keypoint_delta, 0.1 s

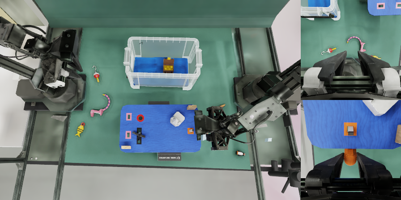R 201 735 103, -30 95 -1, -2 0 100, 26. L -245 561 273, 42 91 -1, -1 -1 -100, 23. Camera 873, -1 95 30, 100 1 0

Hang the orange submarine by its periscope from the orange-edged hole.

R513513502476491528477491476 L500500500
